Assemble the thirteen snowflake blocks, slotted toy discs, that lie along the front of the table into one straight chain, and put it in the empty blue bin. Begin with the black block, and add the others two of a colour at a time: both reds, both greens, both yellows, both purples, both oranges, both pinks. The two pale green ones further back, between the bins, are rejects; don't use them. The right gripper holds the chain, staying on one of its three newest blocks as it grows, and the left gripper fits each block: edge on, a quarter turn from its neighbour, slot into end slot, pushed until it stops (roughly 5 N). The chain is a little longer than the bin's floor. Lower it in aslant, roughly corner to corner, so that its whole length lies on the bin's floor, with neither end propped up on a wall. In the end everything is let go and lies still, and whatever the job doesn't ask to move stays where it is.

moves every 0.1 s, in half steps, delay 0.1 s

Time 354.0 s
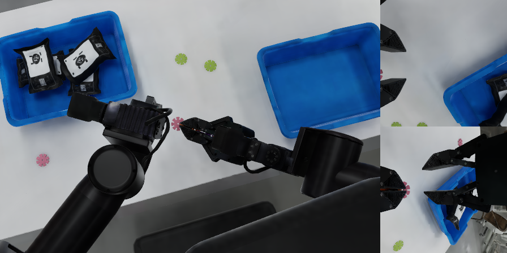C577 R496726303426556537535485593001e611648245 L473728304506598519524481595043e434651215

R506500510480500507499 L430504483494490501500
R506500510480500507499 L430506483494490501500
R506502508478500507499 L430506483494492501500
R506500508480500507499 L428508484495492503500
R506500510480500505499 L426510482495492503500
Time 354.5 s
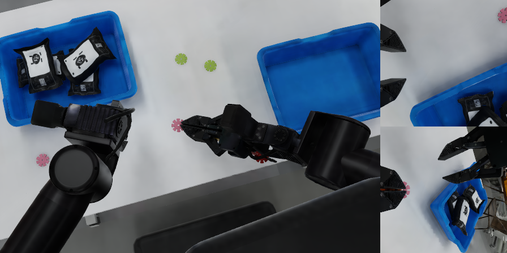C577 R496726303422557525535506594001e611648247 L456729300504599514517485597043e426647211

R506502508480500507499 L429512481494492501500e462476489
R504500509480500507499 L428512482496492501500e463476491
R504500507480500507499 L423512485495492503500
R502498509480500507499 L426514482495492503500
R504502509480500507499 L428514482495492503500
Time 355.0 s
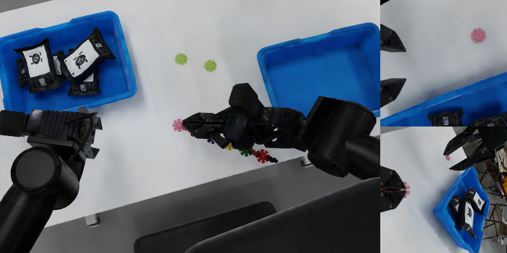C577 R497726304418556515533524591001e610648250 L440732297503599511511489599043e420643209

R504500509480500507499 L431516481494492501500
R504500507478500507499 L429518481494490501500
R502500507480500507499 L428518482495490503500
R502500509480500507499 L432522483495490503500
R504500507478500507499 L432526483494490501500
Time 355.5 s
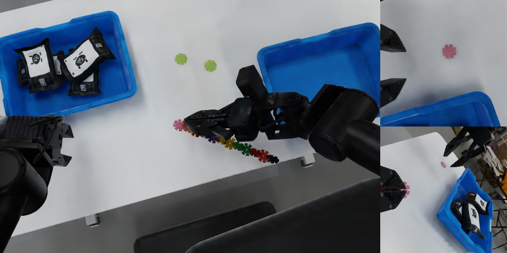C577 R498726304415552504530543585002e608648253 L423737292501600506504494600043e416640208

R504498509480502507499 L433524486494490501500
R502498509484502506499 L437526489494490501500
R501500504489500503499 L450528492496492501500
R501500504493500502499 L460524494496492501500
R501498504493500502499 L474520496496494499500
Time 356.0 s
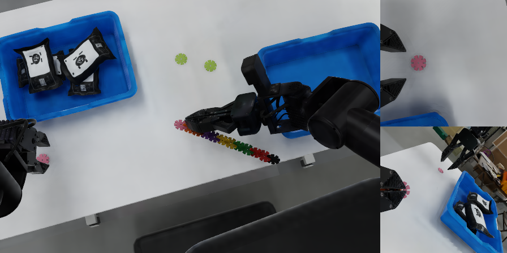C577 R498727305413549498529554579002e605649255 L409744288500600500496500600043e415639211

R501498502493500502499 L480518497
R501498504 L488518499
L496518499
L500516500
L500514500
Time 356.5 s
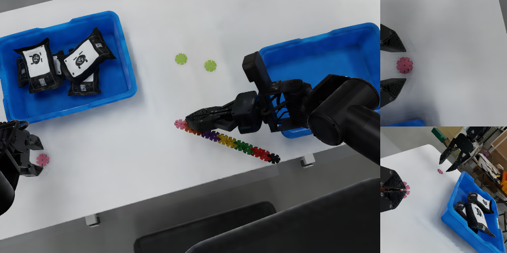C577 R498727305412548497528557577002e605649256 L405748288500600500495500600043e416639213

L498514501
L500514502
L502512500
L504506501
L504502501
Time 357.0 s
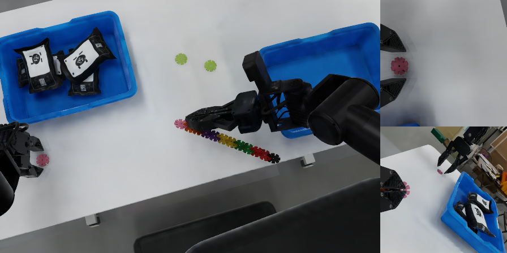C577 R498726305412548497528557577002e605649256 L404750287500600500495500600043e417640215

L503502503
L503502503
hold
hold
hold
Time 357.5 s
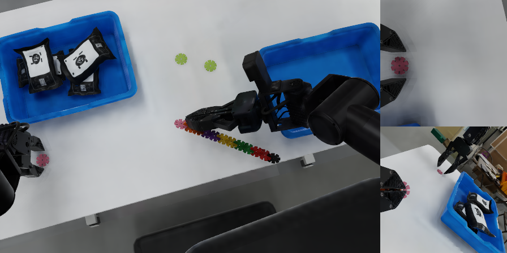C577 R498726305412548497528557577002e605649256 L405751288501600500495500600043e417640215

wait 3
L496506499
L494514501500502502500
L496514501
L501510502
L500506502
L500504500
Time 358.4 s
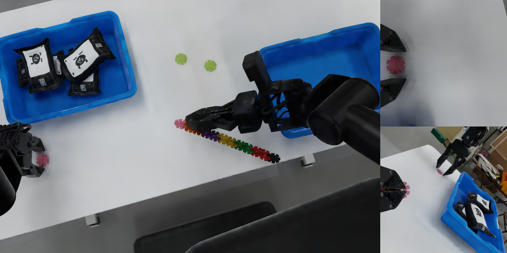C577 R498726305412548497528557577002e605649256 L404753288500600500496500600043e418641217

L500502500500500500472
L500500500500500500472
L500500500500500500479
L497500495500498500486
L497498495500498500486
